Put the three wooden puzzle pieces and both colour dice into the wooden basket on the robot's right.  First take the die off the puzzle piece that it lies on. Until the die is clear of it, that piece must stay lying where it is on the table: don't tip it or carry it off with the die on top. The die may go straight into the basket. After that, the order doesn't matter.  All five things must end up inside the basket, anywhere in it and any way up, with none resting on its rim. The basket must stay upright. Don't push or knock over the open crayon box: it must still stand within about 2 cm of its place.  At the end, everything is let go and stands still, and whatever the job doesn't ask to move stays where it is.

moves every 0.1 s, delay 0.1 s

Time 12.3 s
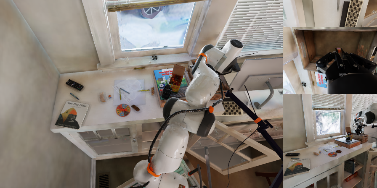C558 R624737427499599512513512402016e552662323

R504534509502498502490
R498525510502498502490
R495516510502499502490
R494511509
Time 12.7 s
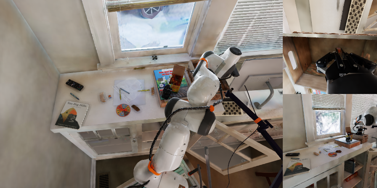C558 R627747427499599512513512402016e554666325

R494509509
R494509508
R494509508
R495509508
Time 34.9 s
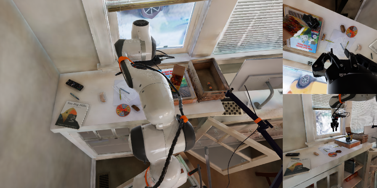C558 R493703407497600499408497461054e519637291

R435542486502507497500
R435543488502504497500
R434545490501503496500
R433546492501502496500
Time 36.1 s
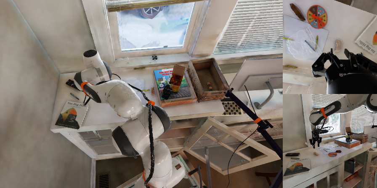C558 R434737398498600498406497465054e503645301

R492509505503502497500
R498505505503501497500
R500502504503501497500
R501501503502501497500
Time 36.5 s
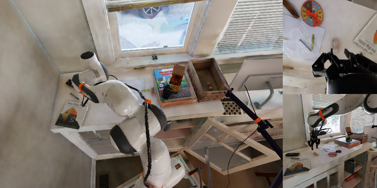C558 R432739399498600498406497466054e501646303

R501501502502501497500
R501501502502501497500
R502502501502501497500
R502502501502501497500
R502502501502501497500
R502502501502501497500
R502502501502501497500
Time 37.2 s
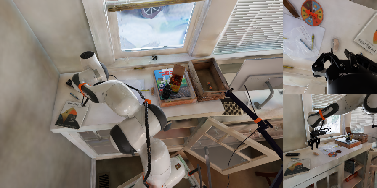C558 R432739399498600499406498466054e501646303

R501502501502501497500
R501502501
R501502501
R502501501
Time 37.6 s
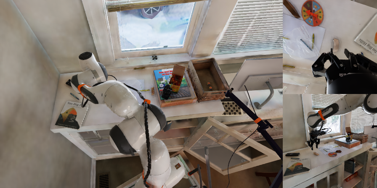C558 R431739399500600500406500466054e500646303

R502501502
R502501501
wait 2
R502510500
R503521500
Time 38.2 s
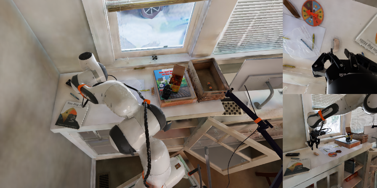C558 R432740399500600500406500466054e500647304

R503531499
R504538497500501500500
R504533497
R504526496
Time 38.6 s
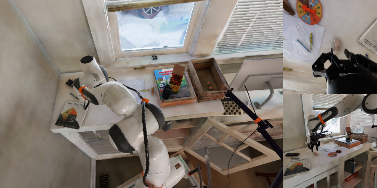C558 R432749400500600500406500467054e499648305

R503514496
R503505496
R503501496
R503500496
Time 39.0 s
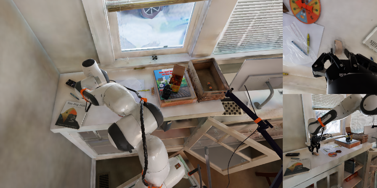C558 R432753400500600500406500467054e498649306

R504500496500500500495
R504500496500500500495
R504500496500500500493
R504500496
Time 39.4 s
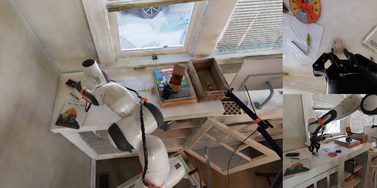C558 R432753400500600500406500467049e498649306

R503501496
R503500496
R503500496500500500494
R502499497500500500494
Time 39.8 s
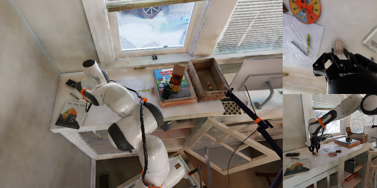C558 R432753400500600500406500467046e498649306

R502499497500500500493
R502498497
R502499497500500500460
R502499497500500500461
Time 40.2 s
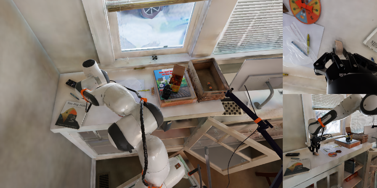C558 R432753400500600500406500467036e498649306

R502499497500500500465
R502499497500500500474
R502499497500500500474
R502499497500500500474
R502499497
R501499497
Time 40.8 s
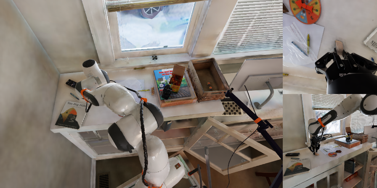C558 R432753399500600500406500467026e498649306

R501499498
hold
hold
hold
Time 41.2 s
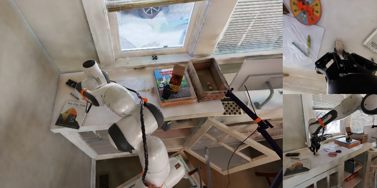C558 R433753399500600500406500467026e499648305

hold
R500490501
R501482501
R511463504
R521447507
R538437512
R550432516
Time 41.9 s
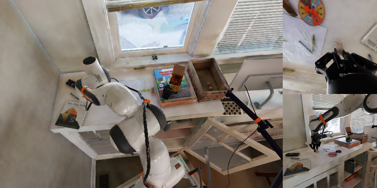C558 R437742401500600502405501469026e502645302

R560437520498498500490
R565443522497498500490
R566450523497494500490
R566455524497491500490
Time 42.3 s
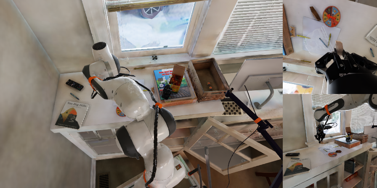C558 R458723408501600504405502468026e509642298

R565458526498485499490
R565459527499481499490
R566460528500475498490
R567461528501472497490
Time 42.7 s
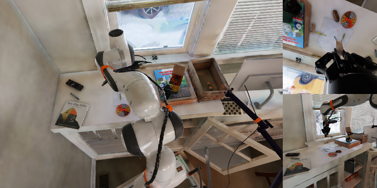C558 R479711417502600506411505454026e514641298

R569462529502468496490
R571464529503465496490
R573466530503463495490
R575468529503461494490
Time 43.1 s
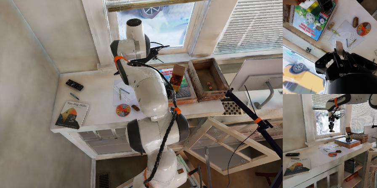C558 R502700426503599512430511429026e518640299

R575472529503460494490
R575476529503459495490
R575482530503460496490
R575487531504460496490
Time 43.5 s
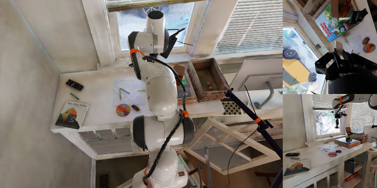C558 R527692432504598519463519409026e523641300

R577493531504462497490
R578497532505463497490
R579502531505466497490
R580506530505469497490
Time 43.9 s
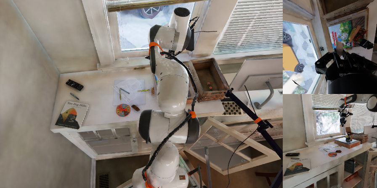C558 R553690437501597523498523403026e529643305

R580512527504473498490
R580515525504477499490
R580521521503482500490
R579526518502487500490
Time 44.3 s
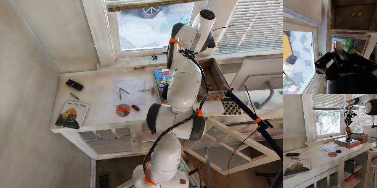C558 R578693440498596526520526406026e537648312

R577533514501491501490
R574538510501494501490
R567549508501495502490
R561557507501496502490
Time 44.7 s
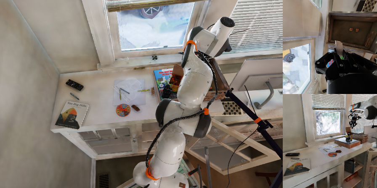C558 R602704439498597526524526406026e545655318

R548568512502496502490
R537575516502496502490
R522577520502497502490
R512575521502497502490
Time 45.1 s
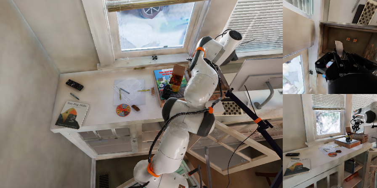C558 R616725440498597525525525406026e551662323

R503564521502497502490
R500553519503497503490
R498537516503497503490
R498526513503497503490
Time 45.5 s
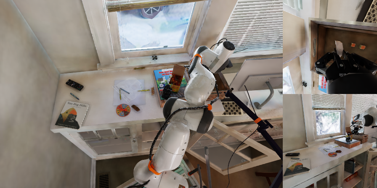C558 R617743444498597525526524406026e553668327

R498518511503498503490
R498514510503498503490
R498513510503498503490
R498513509503498503490
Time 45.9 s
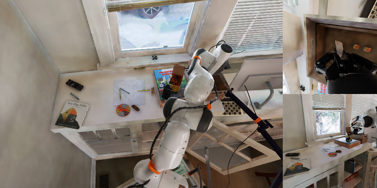C558 R617746446499597525526524407026e554670328

R498512509503498503490
R498512509503498503490
R498511508503498503515
R498510507502498503515
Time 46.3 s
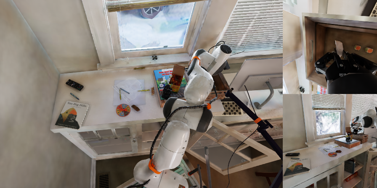C558 R617748446499597525526525407026e554670329

R498508507502498503515
R498507507502498503508
R498506507502498503500
R498506507502498503500e510506500
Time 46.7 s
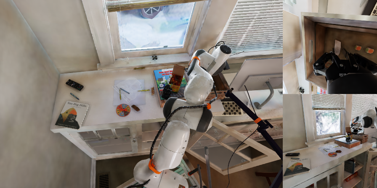C558 R617748446499597525526525407041e554671329

R498506507502498503500e510506500
R500506506502498503500
R502505504502498502500
R502505504
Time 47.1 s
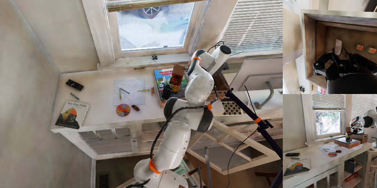C558 R616748447497597526526526407041e554671329

R502505504
R501505504
R501505504
R502505503
R502505503
R502505503
R502505503
R502505503
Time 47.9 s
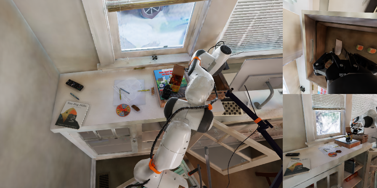C558 R616748447497596526526526407041e555671329

R502505503
R502504503
R502503503
R501501503
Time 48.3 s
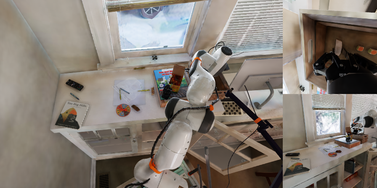C558 R617750447495596527527527408041e556671328

R501499503
R501499503
R501499502
hold
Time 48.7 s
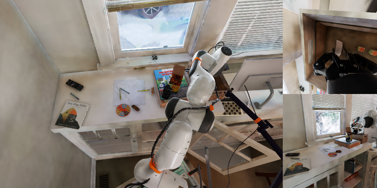C558 R617750448495596527528528408041e556672329

hold
hold
R500491498
R500483495
R497465484
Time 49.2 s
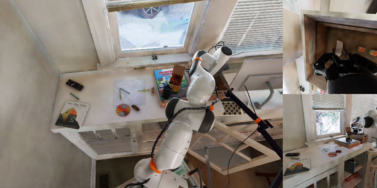C558 R617749448496596528528528408041e556671328

R493449473
R483436458
R474429444497501502500
R464432432496503503500
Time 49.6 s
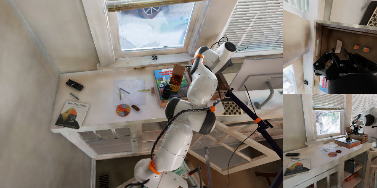C558 R617733445497595530529530409041e554664323

R457438424495505503500
R449447419494510504500
R444454417493514504500
R438461416492519505500
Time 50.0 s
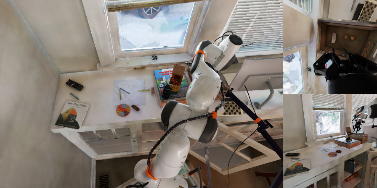C558 R609713429499596528523527407041e546649308

R436466415491523506500
R431473417491527506500
R429478418491530506500
R424486423491531506505
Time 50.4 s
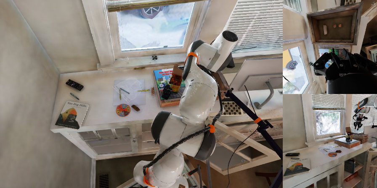C558 R592702410501598520500520402041e536638291

R420491428490532506505
R416498435490532505507
R415503441491532504500
R414509449491530504505
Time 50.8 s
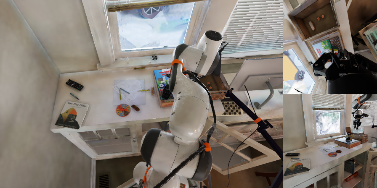C558 R569697395502599511470511405050e528634276

R415513454492528504500
R416519460492525503500
R417523465493522503500
R418529470495516503500
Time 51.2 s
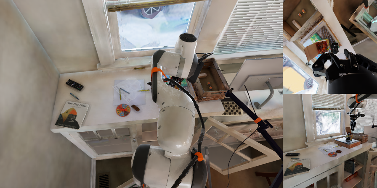C558 R543700387502600504448504415052e522634267

R419533473497512503500
R422539476498508503500
R424543480500506502500
R429550482501505502500
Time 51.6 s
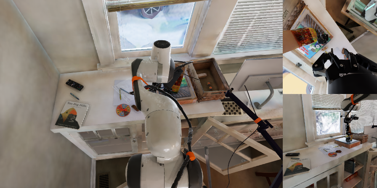C558 R519710383502600500442501418052e519634264

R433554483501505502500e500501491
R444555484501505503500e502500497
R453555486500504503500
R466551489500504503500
